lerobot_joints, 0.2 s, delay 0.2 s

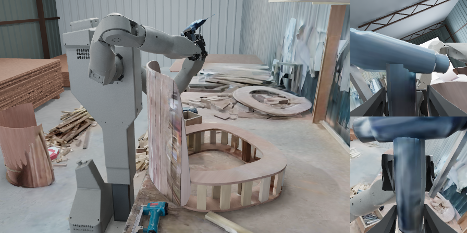R joints 29 -130 -34 118 -103 33 36, 470 -16 666, -1 100 3, 92 -1 38, 31. L joints 36 13 -10 -115 52 19 58, 449 26 705, -24 -83 50, -91 1 -42, 49. Camera 560 -1745 881, -11 93 -34, 99 12 0
{"right_j1.pos": 29.2, "right_j2.pos": -130.3, "right_j3.pos": -34.2, "right_j4.pos": 117.9, "right_j5.pos": -102.5, "right_j6.pos": 32.7, "right_j7.pos": 36.4, "right_grip.pos": 34, "left_j1.pos": 36.4, "left_j2.pos": 13.3, "left_j3.pos": -10.0, "left_j4.pos": -114.8, "left_j5.pos": 51.5, "left_j6.pos": 18.6, "left_j7.pos": 58.5, "left_grip.pos": 55}

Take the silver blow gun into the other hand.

{"right_j1.pos": 29.2, "right_j2.pos": -130.3, "right_j3.pos": -34.2, "right_j4.pos": 117.9, "right_j5.pos": -102.5, "right_j6.pos": 32.7, "right_j7.pos": 36.4, "right_grip.pos": 0, "left_j1.pos": 37.1, "left_j2.pos": 12.7, "left_j3.pos": -10.9, "left_j4.pos": -115.2, "left_j5.pos": 50.8, "left_j6.pos": 19.1, "left_j7.pos": 57.0, "left_grip.pos": 55}
